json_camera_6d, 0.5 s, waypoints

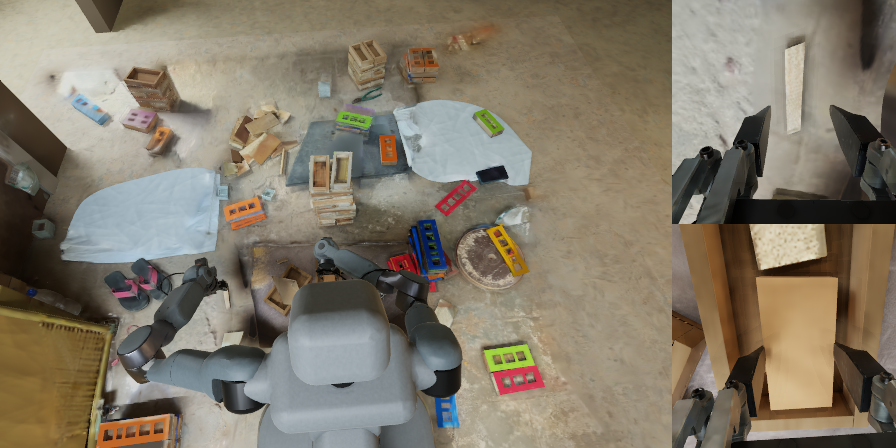R -29 242 1589, 2 48 87, 100 -1 -2, 51. L -494 288 1544, -3 33 94, 96 -25 12, 45. Camera 1587, -2 -49 -87
{"right": {"position": [-0.029, 0.242, 1.589], "rotation": [0.000, -0.875, 0.485, 1.000, -0.012, -0.021], "gripper": 0.051}, "left": {"position": [-0.494, 0.288, 1.544], "rotation": [-0.280, -0.908, 0.311, 0.960, -0.255, 0.119], "gripper": 0.045}}

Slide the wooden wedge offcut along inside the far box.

{"right": {"position": [-0.019, 0.243, 1.589], "rotation": [-0.001, -0.874, 0.486, 1.000, -0.011, -0.018], "gripper": 0.010}, "left": {"position": [-0.494, 0.288, 1.544], "rotation": [-0.279, -0.908, 0.312, 0.960, -0.254, 0.119], "gripper": 0.044}}
